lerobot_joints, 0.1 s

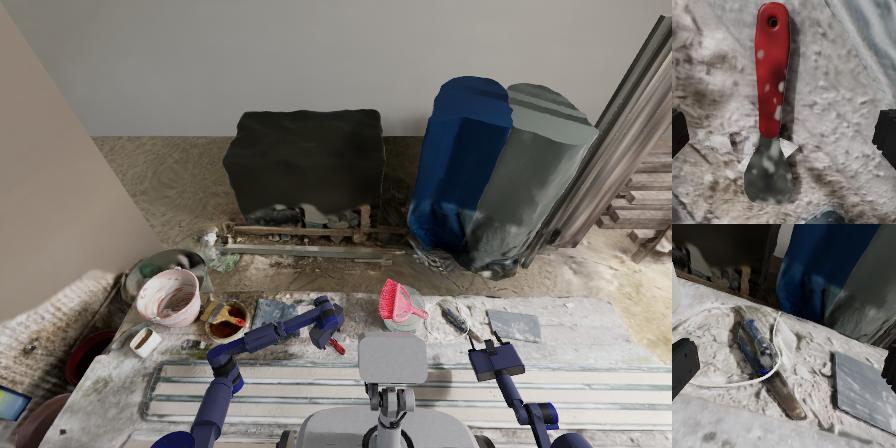R joints -98 67 108 -135 21 30 -10, 454 -424 161, 94 1 -33, 11 -95 29, 82. L joints 3 84 -16 -79 -58 91 61, 475 135 84, 0 -7 -100, -79 61 -5, 82. Camera -50 74 1318, 68 3 -74, 3 -100 -2
{"right_j1.pos": -98.4, "right_j2.pos": 66.9, "right_j3.pos": 107.6, "right_j4.pos": -135.1, "right_j5.pos": 21.5, "right_j6.pos": 30.0, "right_j7.pos": -9.6, "right_grip.pos": 100, "left_j1.pos": 2.9, "left_j2.pos": 83.7, "left_j3.pos": -16.3, "left_j4.pos": -79.2, "left_j5.pos": -58.5, "left_j6.pos": 90.7, "left_j7.pos": 60.8, "left_grip.pos": 100}

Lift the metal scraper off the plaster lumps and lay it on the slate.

{"right_j1.pos": -98.4, "right_j2.pos": 66.9, "right_j3.pos": 107.6, "right_j4.pos": -135.1, "right_j5.pos": 21.5, "right_j6.pos": 30.0, "right_j7.pos": -9.6, "right_grip.pos": 100, "left_j1.pos": 1.4, "left_j2.pos": 86.5, "left_j3.pos": -15.0, "left_j4.pos": -74.9, "left_j5.pos": -60.2, "left_j6.pos": 91.7, "left_j7.pos": 64.0, "left_grip.pos": 100}
